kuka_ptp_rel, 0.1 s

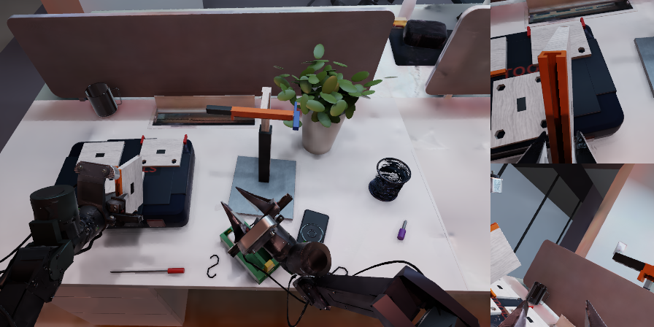R joints 42 107 46 90 -10 -29, 335 55 270, 52 73 45, 55 -68 48, 36. L joints 2 61 57 -29 7 7, 349 301 243, 83 -8 -55, -12 -99 -2, 11. Camera 4 -4 815, 61 6 -79, 5 -100 -3

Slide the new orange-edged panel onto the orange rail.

R: PTP_REL {A1 0.07, A2 0.09, A3 -0.01, A4 0.07, A5 0.09, A6 -0.14}
R: GRIP(35.8)
L: PTP_REL {A1 -2.98, A2 1.67, A3 3.59, A4 -3.60, A5 -2.20, A6 -5.00}
L: GRIP(0.0)
